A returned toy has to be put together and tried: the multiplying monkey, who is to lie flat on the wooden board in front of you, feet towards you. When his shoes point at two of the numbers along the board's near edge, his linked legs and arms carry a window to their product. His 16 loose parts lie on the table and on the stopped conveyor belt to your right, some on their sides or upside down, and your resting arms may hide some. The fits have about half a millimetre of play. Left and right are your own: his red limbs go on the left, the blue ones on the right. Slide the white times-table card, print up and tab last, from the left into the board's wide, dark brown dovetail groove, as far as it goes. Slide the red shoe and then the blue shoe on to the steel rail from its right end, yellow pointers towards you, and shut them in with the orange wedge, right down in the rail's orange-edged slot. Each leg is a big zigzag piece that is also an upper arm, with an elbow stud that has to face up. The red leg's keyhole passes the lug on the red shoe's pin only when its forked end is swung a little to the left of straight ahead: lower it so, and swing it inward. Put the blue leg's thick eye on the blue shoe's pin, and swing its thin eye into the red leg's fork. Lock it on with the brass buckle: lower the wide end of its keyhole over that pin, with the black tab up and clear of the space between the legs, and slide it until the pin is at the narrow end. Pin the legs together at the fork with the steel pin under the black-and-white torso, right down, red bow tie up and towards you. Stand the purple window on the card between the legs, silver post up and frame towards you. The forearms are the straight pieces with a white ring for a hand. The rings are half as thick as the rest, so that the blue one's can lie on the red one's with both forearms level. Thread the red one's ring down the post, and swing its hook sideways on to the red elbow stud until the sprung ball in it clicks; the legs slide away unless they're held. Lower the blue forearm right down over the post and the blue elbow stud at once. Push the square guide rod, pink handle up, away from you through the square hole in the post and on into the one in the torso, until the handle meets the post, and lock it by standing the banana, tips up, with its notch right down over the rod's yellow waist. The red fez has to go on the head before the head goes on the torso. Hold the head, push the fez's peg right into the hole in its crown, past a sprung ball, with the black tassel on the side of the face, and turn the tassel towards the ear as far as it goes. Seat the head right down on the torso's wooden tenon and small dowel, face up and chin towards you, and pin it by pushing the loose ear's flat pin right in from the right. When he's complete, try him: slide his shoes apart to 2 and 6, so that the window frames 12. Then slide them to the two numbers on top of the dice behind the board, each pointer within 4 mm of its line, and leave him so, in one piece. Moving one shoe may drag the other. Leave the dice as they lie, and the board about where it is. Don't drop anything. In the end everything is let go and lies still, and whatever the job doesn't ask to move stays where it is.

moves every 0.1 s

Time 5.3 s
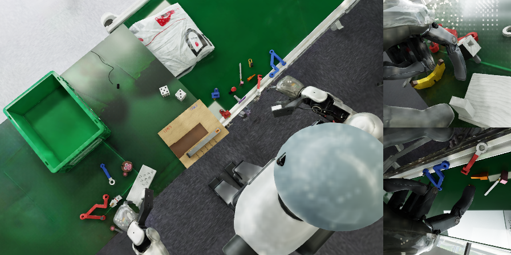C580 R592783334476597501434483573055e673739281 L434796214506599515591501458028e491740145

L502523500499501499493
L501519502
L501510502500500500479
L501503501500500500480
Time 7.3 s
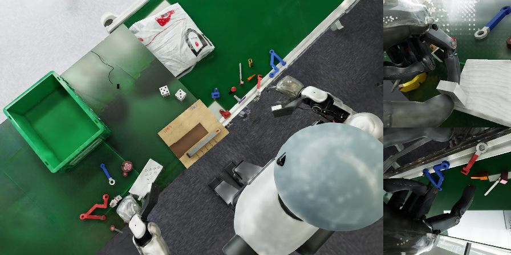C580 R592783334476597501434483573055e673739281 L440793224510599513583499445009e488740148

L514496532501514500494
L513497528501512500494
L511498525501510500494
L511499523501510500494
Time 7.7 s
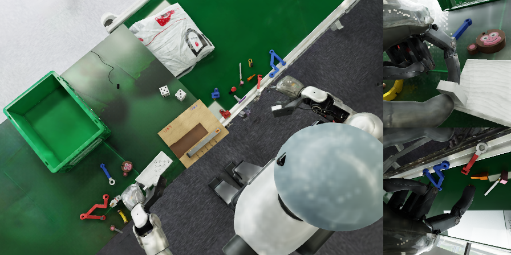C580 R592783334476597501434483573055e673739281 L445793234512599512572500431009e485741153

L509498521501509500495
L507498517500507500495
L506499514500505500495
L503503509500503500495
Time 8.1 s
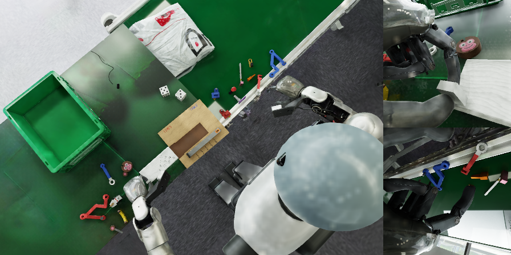C580 R592783334476597501434483573055e673739281 L448793240513598511566500425009e483742157

L501507504
L501507502
L502506502501501499495
L501505503
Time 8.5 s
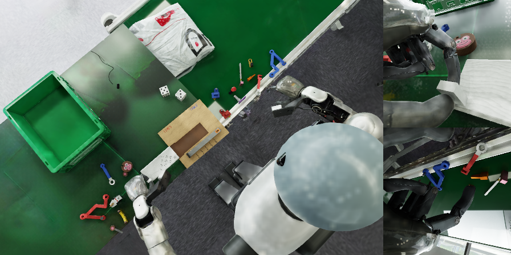C580 R592783334476597501434483573055e673739281 L449795241514598511565500424009e483743158

L500505502
L501505502
L501504502
L501502502
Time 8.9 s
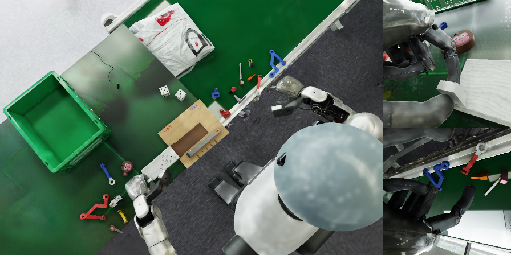C580 R592783334476597501434483573055e673739281 L449797242514598511565499424009e483743159

hold
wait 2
L499503500499501501495
L499505500
L499505500499501501495
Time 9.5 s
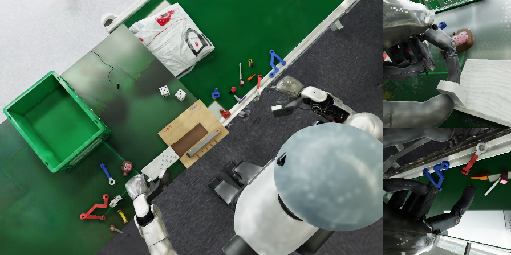C580 R592783334476597501434483573055e673739281 L448798242513599510564499423009e483743160

L500505501
L500503501
hold
L500502500
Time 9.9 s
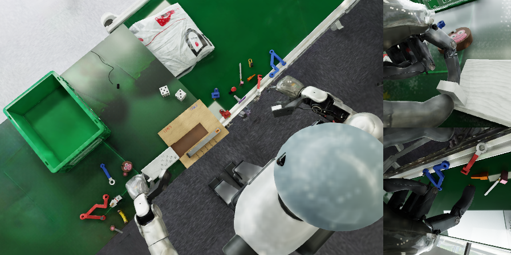C580 R592783334476597501434483573055e673739281 L448799242513599510564499423009e483744160

L500504500
L500503500
hold
hold
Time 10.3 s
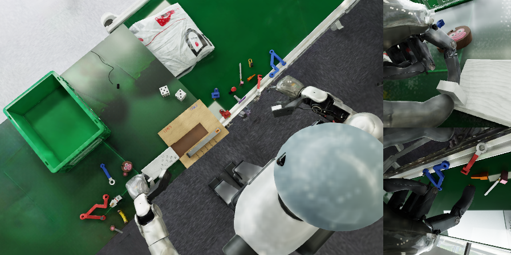C580 R592783334476597501434483573055e673739281 L448800242513599510564499423009e483744161

hold
L502500501500500500507
L504500503
L506500505
L507500505
L506499504
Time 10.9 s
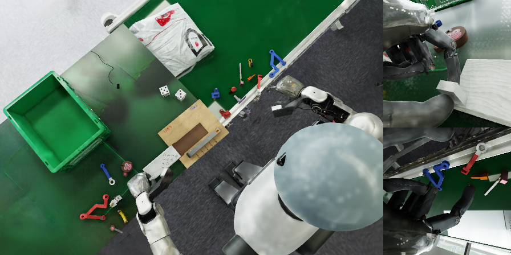C580 R592783334476597501434483573055e673739281 L450800244513599510564500423009e484744161

L505499504
L505500504
L506500504
L505500504
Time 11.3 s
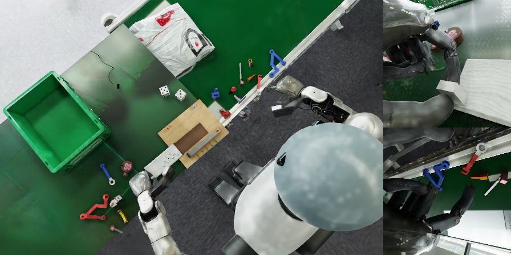C580 R592783334476597501434483573055e673739281 L452800245513599510564499423009e484745162

L505500504
L505500504
L506499504
L507499505
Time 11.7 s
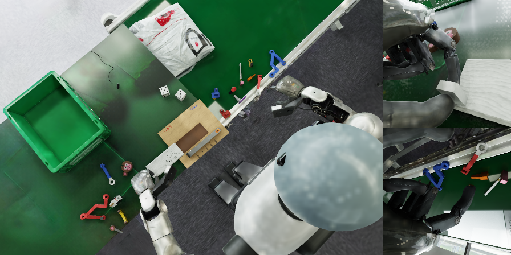C580 R592783334476597501434483573055e673739281 L454800246513599510564499423009e485746163

L508500506
L509500507501500499500
L509499507
L511499508
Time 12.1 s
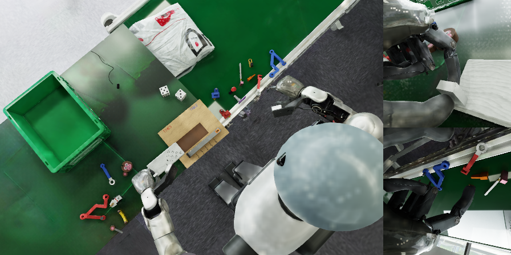C580 R592783334476597501434483573055e673739281 L454801247511599509565500424009e486746164

L511499508
L513499508502502498500
L514499509502502498500
L516499510502502497500
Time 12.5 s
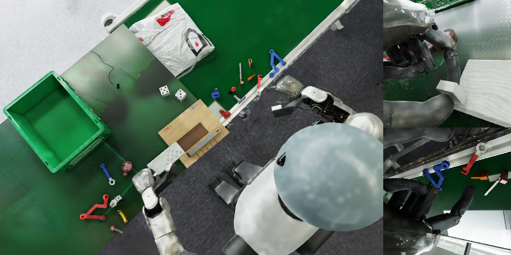C580 R592783334476597501434483573055e673739281 L455800248511599509566500424009e486747164

L516500510502502497500
L515500509502503497500
L514500508501503497500
L512500506501502498500
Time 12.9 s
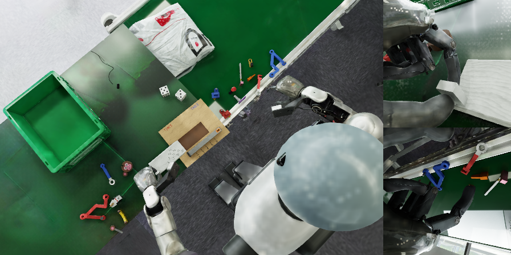C580 R592783334476597501434483573055e673739281 L457800250512599510565500424009e487747165

L509500504
L509500504
L509500504
L509500503
L508500503
L508500503
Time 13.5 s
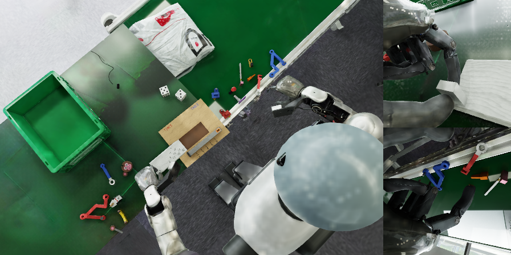C580 R592783334476597501434483573055e673739281 L458800250512599510564500423009e487747165

L505500501
L504500501
hold
hold
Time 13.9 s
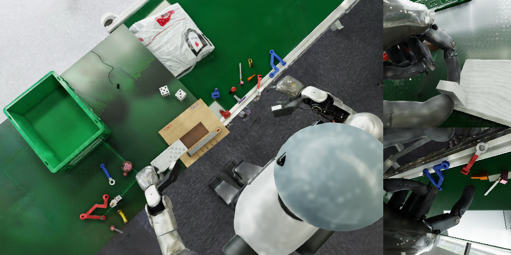C580 R592783334476597501434483573055e673739281 L459800251513599511564500423009e488748165

hold
L504501504500501499500
L507501509501502499500
L511501513
L516501515
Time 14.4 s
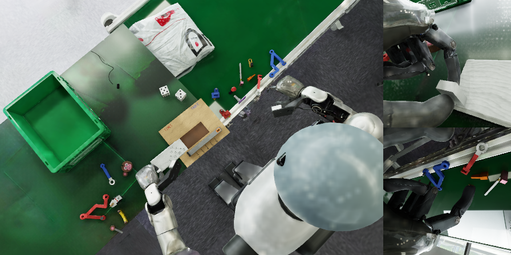C580 R592783334476597501434483573055e673739281 L459800253512599511564500423009e488748167

L521500516502503498500
L523500515501503498500
L500500500500500500500
L500500500
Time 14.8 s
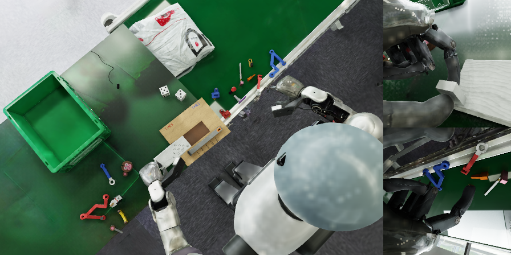C580 R592783334476597501434483573055e673739281 L463800255513598512563501422009e489749168

L494501495
L494501496
L494501496
L494501497
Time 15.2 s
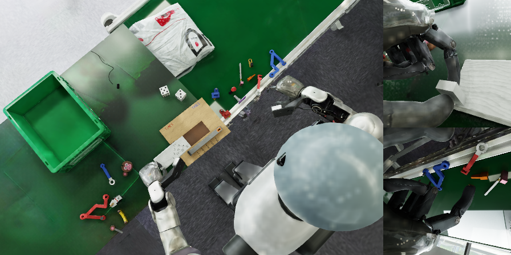C580 R592783334476597501434483573055e673739281 L463800255514598512563501422009e489749168

L494501497
L494500497
L495500497
L495500497499499501521
L495500497499499501521
L497500498499500501510
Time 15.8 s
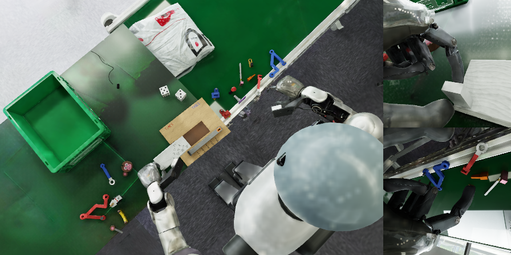C580 R592783334476597501434483573055e673739281 L461800254513599511563500423021e488748168

hold
hold
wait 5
L499486500
L498472499
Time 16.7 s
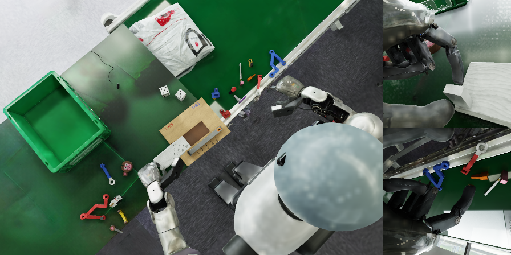C580 R592783334476597501434483573055e673739281 L462797254513599510563500422021e488748167

L490479498501498500495
L488494496500497500495
L488500496499497500500
L492500498
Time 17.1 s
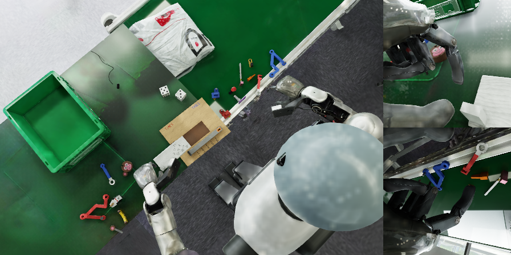C580 R592783334476597501434483573055e673739281 L458793253512599511565500424021e486747166

L494502498500498500481
L494504498500498499482
L494505499
L495504499
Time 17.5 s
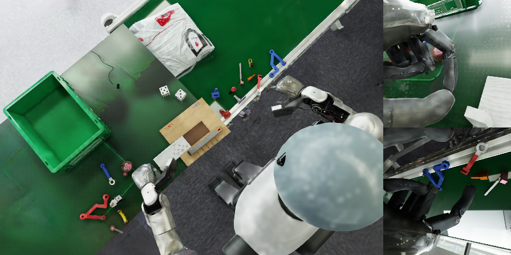C580 R592783334476597501434483573055e673739281 L456794253513599511566500425000e486747167

L495503499
L495504499500498500500
L496503499
L498502500
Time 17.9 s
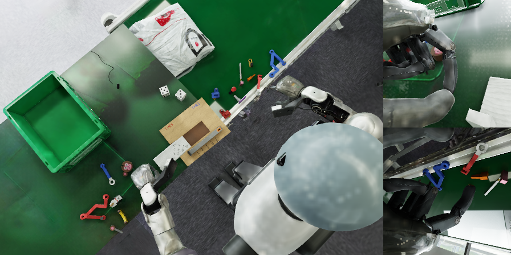C580 R592783334476597501434483573055e673739281 L455796253513599511567500426000e486747167

hold
hold
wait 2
L502508500
L504516501
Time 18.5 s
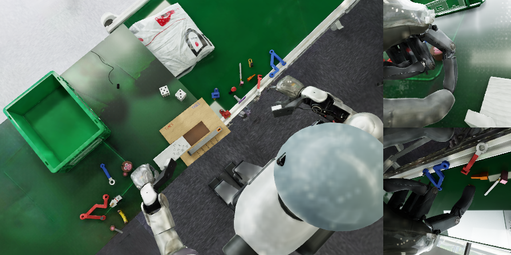C580 R592783334476597501434483573055e673739281 L454798253512599511567500426000e486748168

L508519501500501499500
L509517502
L508509504
L508503505
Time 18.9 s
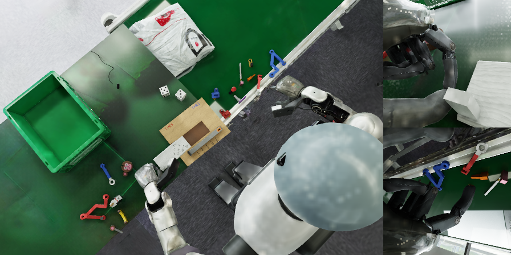C580 R592783334476597501434483573055e673739281 L457803254513599511567500426000e488749169

L507500506
L508500506
L510499507
L509500506
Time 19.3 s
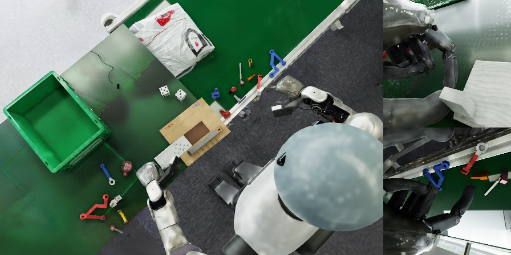C580 R592783334476597501434483573055e673739281 L459803255512599511568500426000e489749171

L511500507
L513500509
L511500507
L510499506
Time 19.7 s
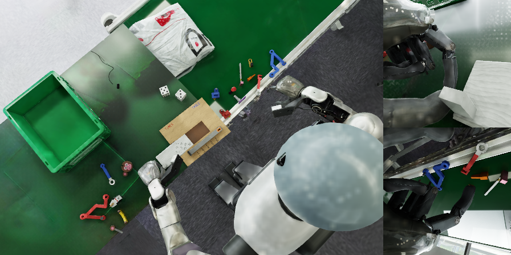C580 R592783334476597501434483573055e673739281 L460803257512599511568500427000e490750172

L511499507
L512499507
L512500508
L513500508
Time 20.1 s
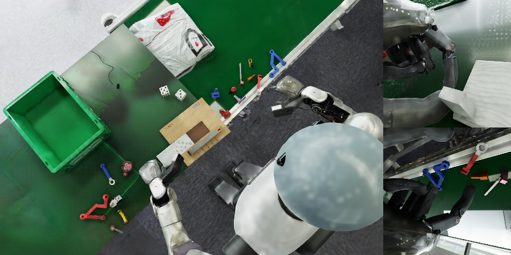C580 R592783334476597501434483573055e673739281 L462803258511599510568500427000e491750172

L513499508502502498500
L510499506
L510499505
L510500505
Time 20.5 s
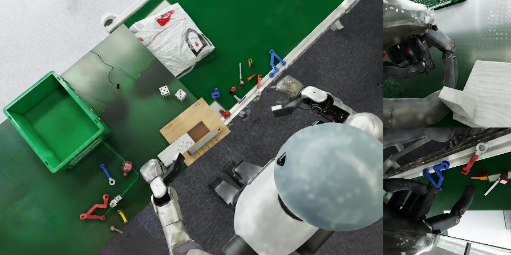C580 R592783334476597501434483573055e673739281 L463803259511599511568500427000e491750173

L509500505
L509500504
L508500504
L508499504
L508500503
L507500503
L507499503
L507499503
L507500503
L507500503
L507499503
L507500503
L507500503
L510499506
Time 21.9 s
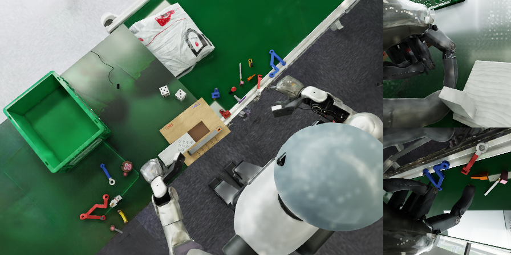C580 R592783334476597501434483573055e673739281 L463803259511599511568500426000e492751173

L513499508
L516499510
L516499511
L513499509
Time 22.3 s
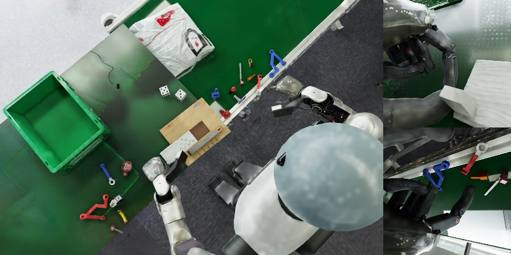C580 R592783334476597501434483573055e673739281 L466803262512599511567500426000e493751174

L512499508
L506499504
L507500505
L507499505
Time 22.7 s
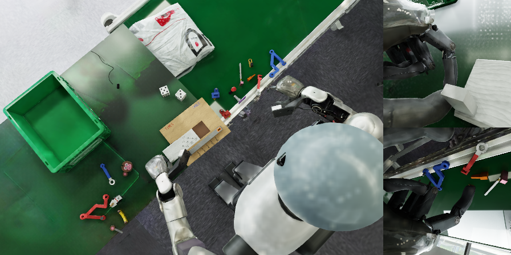C580 R592783334476597501434483573055e673739281 L469803264513598512567500426000e494752176

L506499505
L505500504
L506500504
L504500502
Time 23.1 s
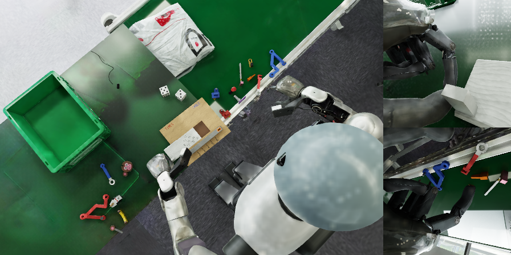C580 R592783334476597501434483573055e673739281 L470803265513598512567500426000e495752177

L502500501
L502500501
L502500501
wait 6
L503500502
L505500505
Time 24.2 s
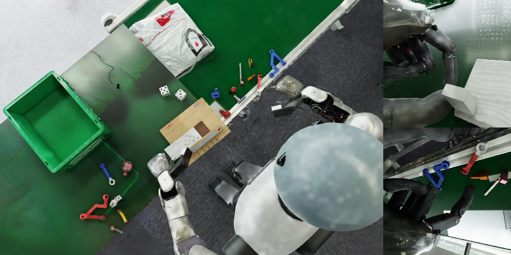C580 R592783334476597501434483573055e673739281 L472803266513598512567500426000e495752177

L507499507
L506500506
L507500506
L510499508
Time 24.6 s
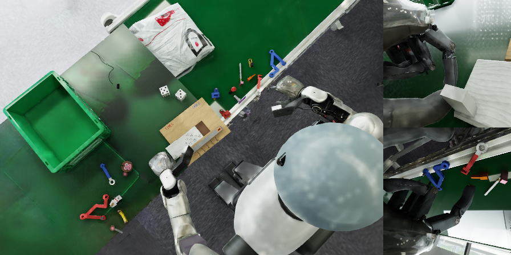C580 R592783334476597501434483573055e673739281 L473803267512599511568500426000e496753179

L510499507
L512498509e511503507
L503499504e510503505
L505501503
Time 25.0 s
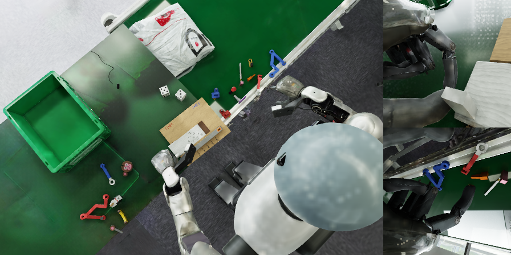C580 R592783334476597501434483573055e673739281 L476802270513598512567500426000e499753181

L506501504
L506501503
L506501503
L504500503
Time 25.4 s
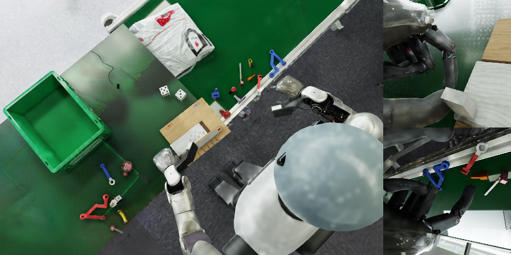C580 R592783334476597501434483573055e673739281 L478802271513598512567500426000e500754182

L502500501
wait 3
L503501502
L505501503
L506501504
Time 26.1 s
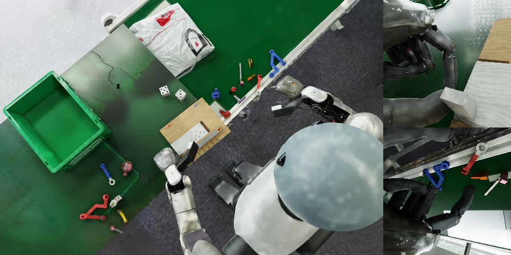C580 R592783334476597501434483573055e673739281 L479803272513598512567500426000e501754183

L507500505
L504500503
L503501503e509502505
L502501501e508501504
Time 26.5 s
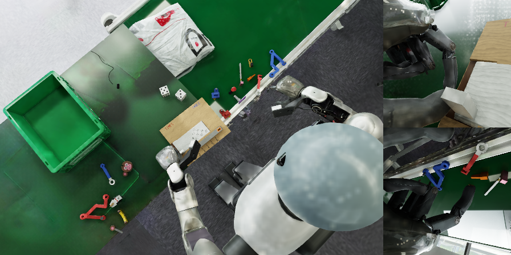C580 R592783334476597501434483573055e673739281 L480802274512598512567501425000e503754184

L502501500
hold
hold
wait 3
R487508498498498501500 L498493497
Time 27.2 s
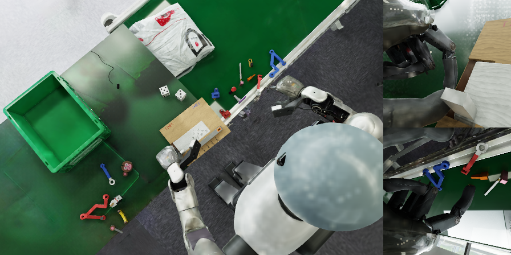C580 R592783333476597501434483573055e672740281 L481802274513598512567500425000e503754184

R474515495497496503500 L496485496
R468516496496496504500 L493481496
R468515497496496505500 L488480490
R467515497496496505500 L483478485501499502500
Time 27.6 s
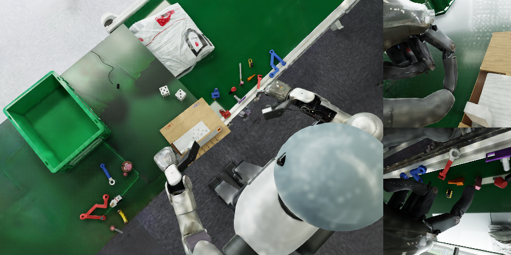C580 R580791331472596493430485570055e664746285 L478794271514598512566500425000e502754181

R467515497496496504500 L481478482502499503500e500500485
R466515497496496505500 L480483479502500503514e500499483
R466515497496496505500 L479487477502499502507
R467515497496496504500 L477488476502499503500
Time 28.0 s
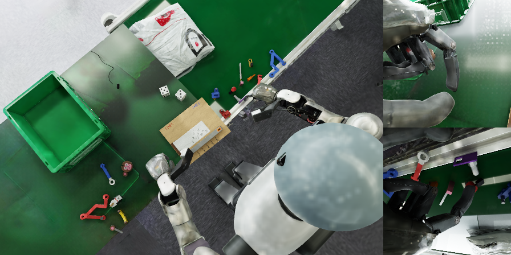C580 R568798329468593485426485566055e653751288 L471787263511598516566505425006e501753174

R467514497496496505500 L477487476502500503509
R466515496495495505500 L476487475502500503510
R466515496495495504500 L476488475501499503506
R465514497496496504500 L477488476501499503515
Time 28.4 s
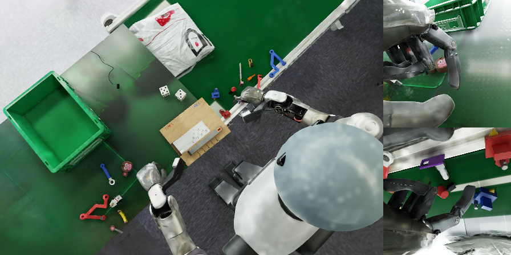C580 R555805327464590476423486562055e641755292 L462782253508598519566509426013e497751165

R465514496496496505500 L477487476502500503514
R465514496496496505500 L477487476502500503507
R478507499498498503500 L478488477502499503520
R490499500 L481489480502499502520
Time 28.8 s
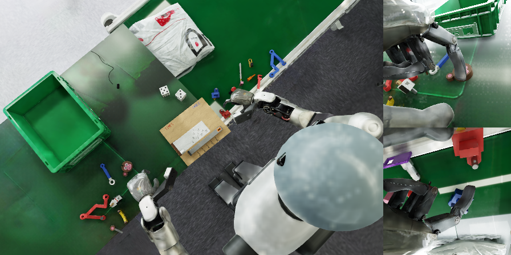C580 R546810325461587471421485559055e630756295 L454777245505597522566513426033e494748157

R498499500 L484491483501500502510
L490495490
L492496492500500502520
L492495492501500501520
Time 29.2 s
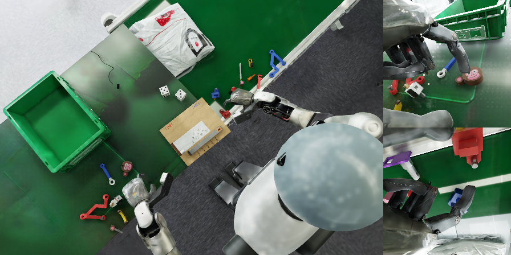C580 R545810325461587471421485559055e630756295 L450775240504597523566515426050e492745154

L491494491501499501510
L492495492
L494496494
L495497496
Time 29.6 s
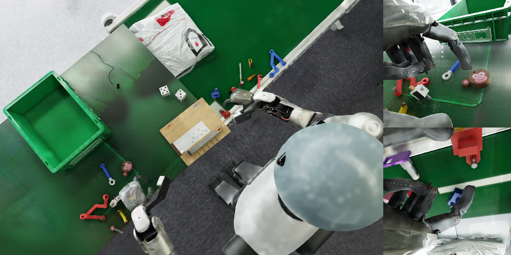C580 R545810325461587471421484559055e630756295 L447773238503597524566516427054e491744152

L495497496
L495497495500500502500
L495497495
L496498497
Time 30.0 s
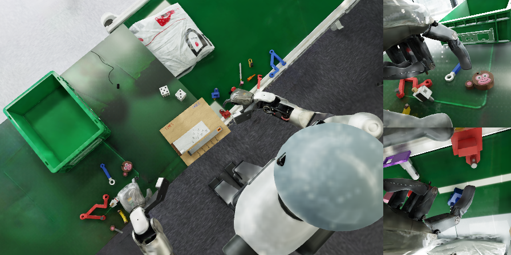C580 R545810325461587471421484559055e630756295 L446773236502597524566517427054e491744151

L497498498
L498499499
L498499499
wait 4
R497506499500499500483
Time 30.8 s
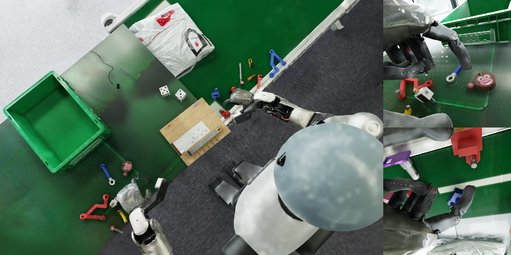C580 R545810325461587471421484559050e629756295 L446772236501597524566517427054e491743150

R495511499500497499483
R493514499500497499482
R492515500501498500488
R493515498500499500493
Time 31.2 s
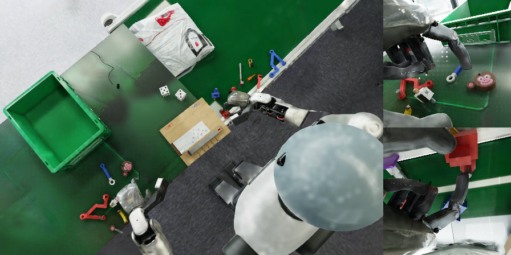C580 R543817325463588470419485556025e624756297 L446772236501597524566517427055e491743150

R494513497
R496507498500500500478
R498501499500500500479
R499499501500500500493
